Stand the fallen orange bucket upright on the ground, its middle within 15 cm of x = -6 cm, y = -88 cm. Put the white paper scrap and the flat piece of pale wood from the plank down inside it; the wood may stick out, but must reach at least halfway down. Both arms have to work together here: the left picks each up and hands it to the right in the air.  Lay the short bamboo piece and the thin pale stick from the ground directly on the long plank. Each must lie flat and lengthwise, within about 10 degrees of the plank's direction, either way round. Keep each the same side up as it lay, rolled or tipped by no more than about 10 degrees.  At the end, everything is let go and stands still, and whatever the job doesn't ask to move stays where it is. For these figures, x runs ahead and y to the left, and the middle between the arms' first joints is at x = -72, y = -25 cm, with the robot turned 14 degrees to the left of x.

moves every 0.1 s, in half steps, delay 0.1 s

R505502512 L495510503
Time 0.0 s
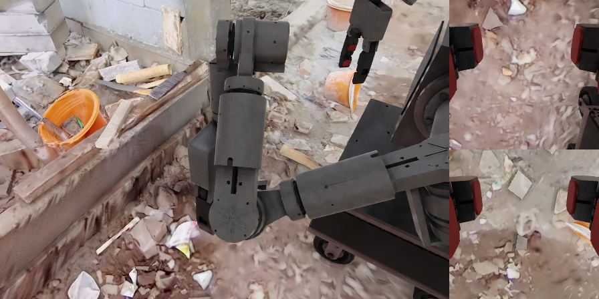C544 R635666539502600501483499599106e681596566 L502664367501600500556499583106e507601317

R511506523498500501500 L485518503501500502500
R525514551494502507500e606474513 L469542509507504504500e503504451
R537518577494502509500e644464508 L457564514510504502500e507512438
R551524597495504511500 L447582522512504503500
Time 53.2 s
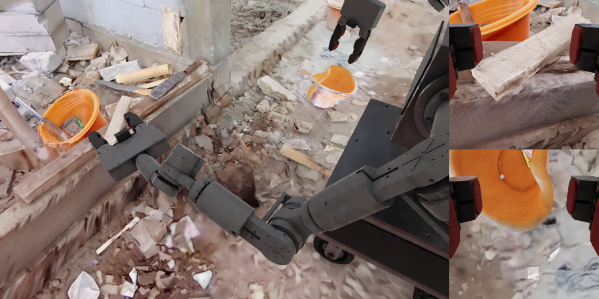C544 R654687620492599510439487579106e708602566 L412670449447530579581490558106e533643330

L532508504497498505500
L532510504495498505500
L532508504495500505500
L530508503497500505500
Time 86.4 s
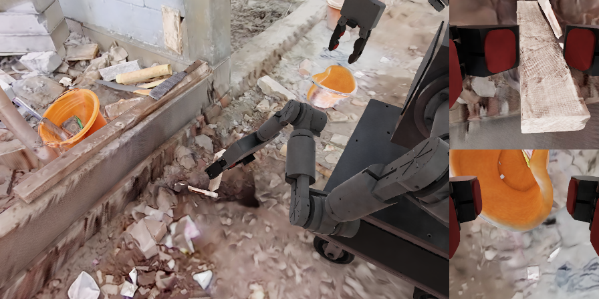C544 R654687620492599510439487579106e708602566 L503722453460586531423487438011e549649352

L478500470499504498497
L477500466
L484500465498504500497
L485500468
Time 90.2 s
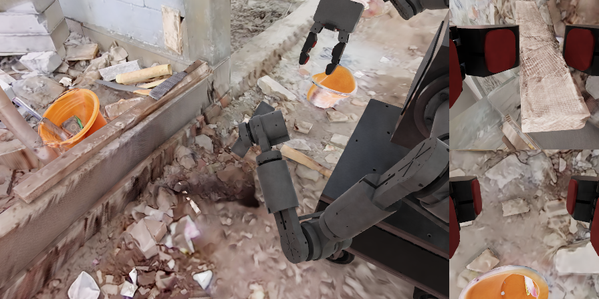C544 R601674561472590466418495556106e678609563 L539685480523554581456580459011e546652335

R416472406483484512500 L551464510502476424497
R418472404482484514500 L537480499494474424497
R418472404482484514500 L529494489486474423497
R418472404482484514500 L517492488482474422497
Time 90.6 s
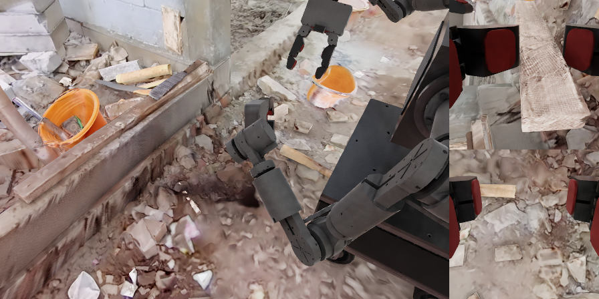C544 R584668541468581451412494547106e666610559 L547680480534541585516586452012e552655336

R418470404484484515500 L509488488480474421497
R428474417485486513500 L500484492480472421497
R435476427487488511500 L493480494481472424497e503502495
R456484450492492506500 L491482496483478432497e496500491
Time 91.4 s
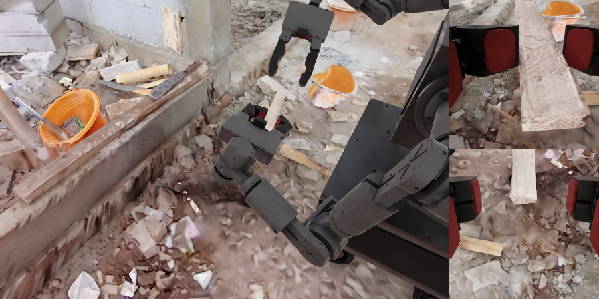C544 R565662518468570436407490536106e651609552 L545675478538527588586524455012e555656336

hold
hold
hold
hold
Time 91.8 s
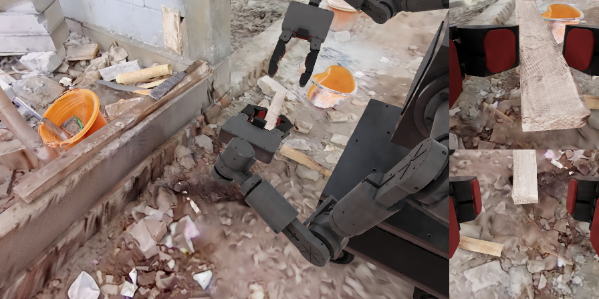C544 R565662519467570437407490536106e652609552 L545675478538527588587522456012e555656336

R498508493
R495516488
R488532474
R482548463
R481548460
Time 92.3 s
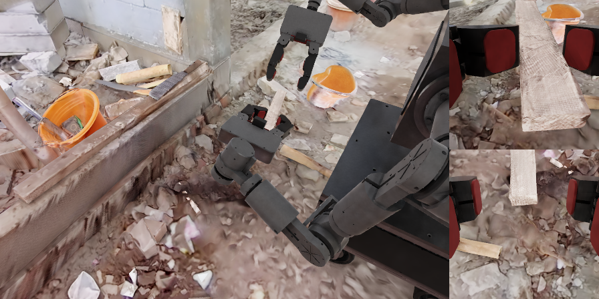C544 R562668514467570437408489536106e652613550 L545675478538527588587522456012e555656336

R480544462500498502500
R484532472
R490522481
R498510491
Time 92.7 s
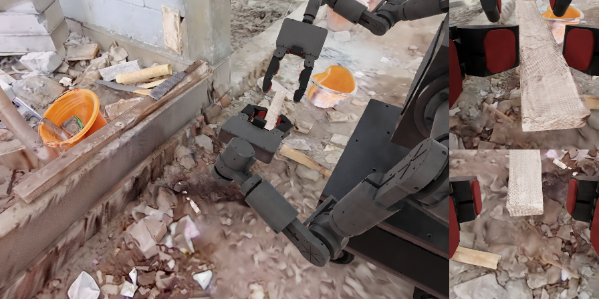C544 R559675509467570436407489536106e651618547 L545675478538527588587522456012e555656336

hold
hold
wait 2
R500500500500500500460
R500500500500500500460
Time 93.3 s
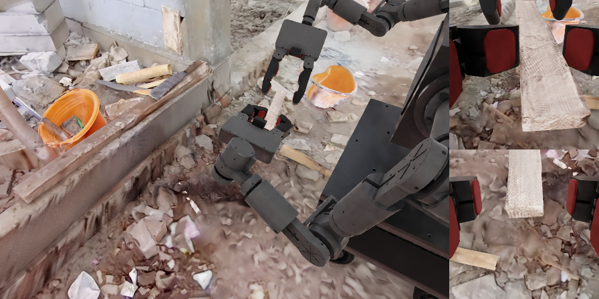C544 R559675508467570437407489536087e651619547 L545675478538527588587522456012e555656336

R500500500500500500460
R500500500500500500460
R500500500498502500468
R500502500500502498491 L498502500501500502495
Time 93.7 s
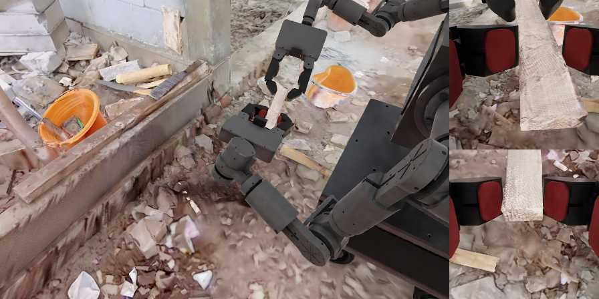C544 R559675507467569436407488535016e651619547 L545674478539526589587521456016e555656336

L498502500500500502493
L498502500500502502493
L498502500500500500493
hold
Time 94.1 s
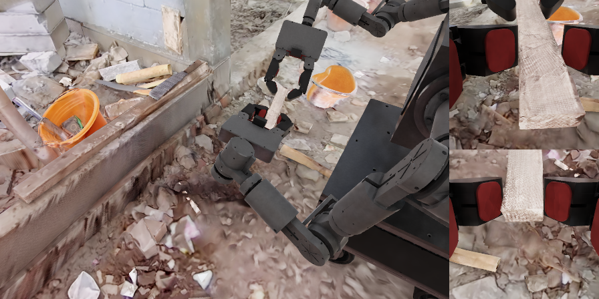C544 R559675506467570436407489535016e651619547 L545674478539526588587521456016e555656336

hold
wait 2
L498502500500500502540
L500502500500500502540
L498502500500500500540
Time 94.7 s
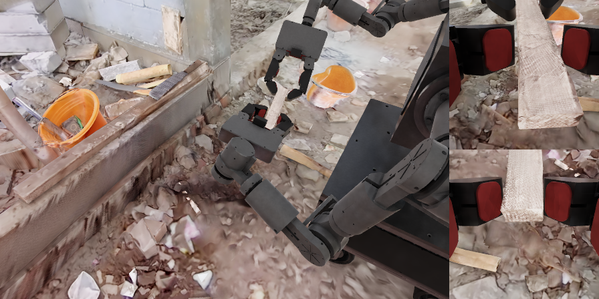C544 R559676507467570436407489536013e651619547 L545674478539527588587522456037e555656336

L500502500500500500540
L500500500500500500540
L500500500500500500521
L500500500500500500506
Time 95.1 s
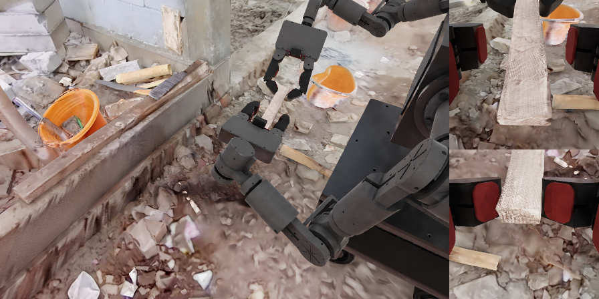C544 R559676507467570437407489536007e651619547 L545675478538527588587522456105e555656336

hold
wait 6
R507498514 L495496486
R512496526 L488492472
R529494550 L478484447
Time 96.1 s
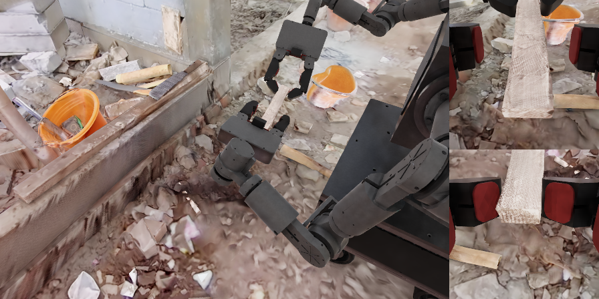C544 R560676510467570437407490536007e653618548 L543674475538527589587522456106e554656334

R546492575502502499497 L470476427
R567490588509506490497 L475482441
R585488590514510483497 L485488461
R591488590517512481497 L494494482
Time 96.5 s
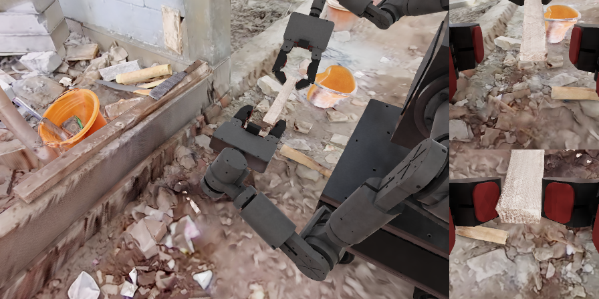C544 R574674527470576442408493539007e658613555 L538670463538527588587522456106e552655328

R593490592519512480497 L497498495
R593490592519510480497
R593490592519510482497
R591492592519512482497
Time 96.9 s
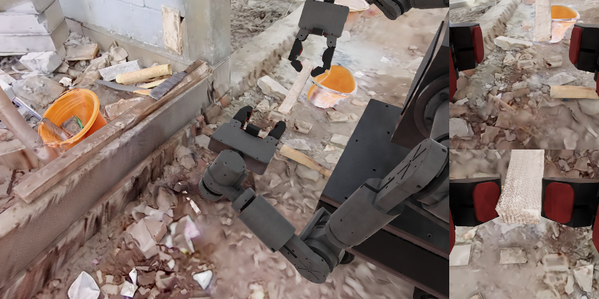C544 R593671547477587456411500546007e667606561 L538670462538527589587522456106e551655327

R591492590519512480497
R593488590519512482497e546454521
R593486592519512482497e549452520
R591482590519512482497
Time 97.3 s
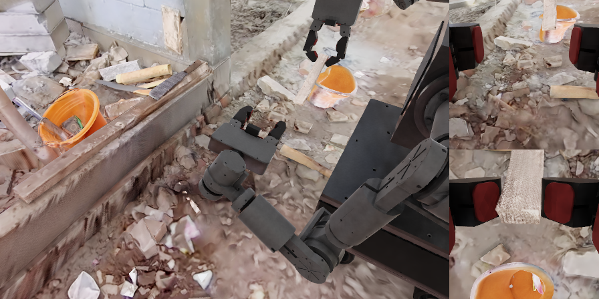C544 R614669567487595470416505554007e676597565 L538670462538527589587522456106e551655327

R592480588518512484497
R594478588518512484497
R594476588519512482497
R592476586518512484497
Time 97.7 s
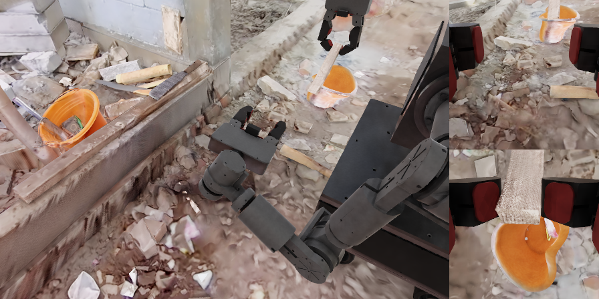C544 R633665585497599485422508562007e683589567 L538670462538527589587522456106e551655327

R594476587518512484497e534460504
R594478588518512484497e533462502
R591480590520512484497
R591488590522512485497
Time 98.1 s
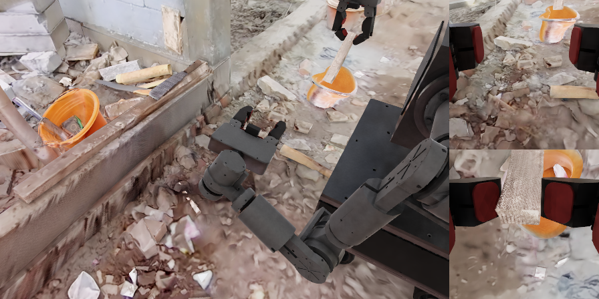C544 R653660604509600498429508570007e689583568 L538670462538527589587522456106e551655327

R591492590523512483497
R591498592523512483497
R588504595522514485497
R561534570517512488497
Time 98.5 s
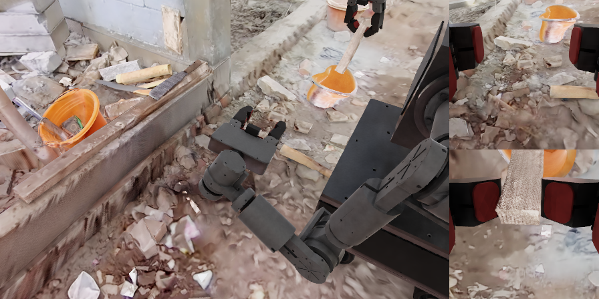C544 R672659624521597514436503577007e694583568 L538670462538527589587522456106e551655327

R534562547513508491497
R504570517505502495497
R484568498
R478568489
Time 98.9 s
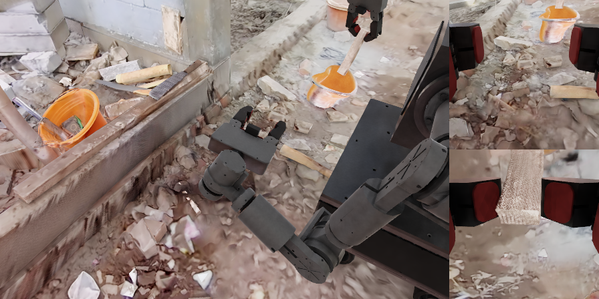C544 R674673629525595518439501579007e696588568 L538670462538527589587522456106e551655327

R478568490
R478568490
R476568488
R478566489
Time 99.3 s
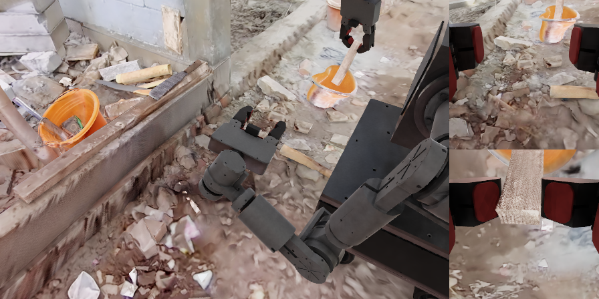C544 R670688627525595518439501579007e695594567 L538670462538527589587522456106e551655327

R478566490
R476566490
R476566490
R483552492
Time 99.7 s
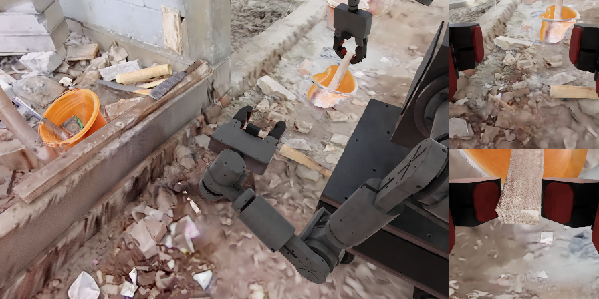C544 R664702625525595518439501579007e692599567 L538670462538527589587522456106e551655327

R489536493
R495518497
R498504500
hold
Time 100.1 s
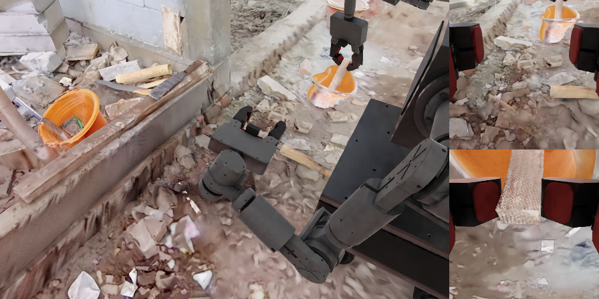C544 R664707624526595518439502579007e691602566 L538670462538527589587522456106e551655327

hold
R500500502502500500540
R500500502502500500540
R498500500500500500540
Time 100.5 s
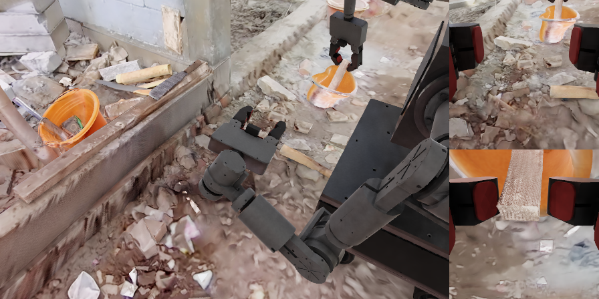C544 R662706624525595519438500579048e691602566 L538670462538527589587522456106e551655327

R502500499500502500540
R500500500500500500540
R500500500500500500529
R500500500500500500510
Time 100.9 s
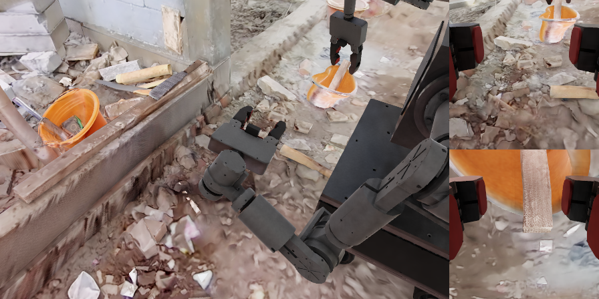C544 R663706624525595519439501579106e691602566 L538670462538527589587522456106e551655327

hold
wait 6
R497486497
R493472494
R483444486500498498500
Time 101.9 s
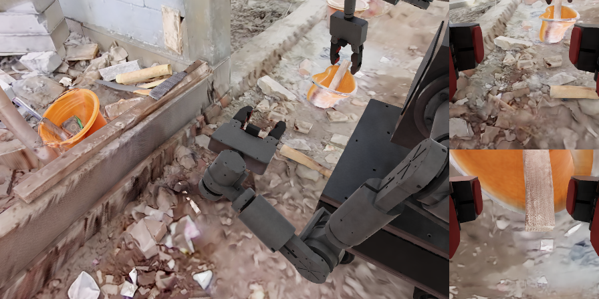C544 R663704623526595518439502579106e691600566 L538670462538527589587522456106e551655327

R471418476498496500500
R451446439494478501500
R436482406490460500500
R434512391488454499500
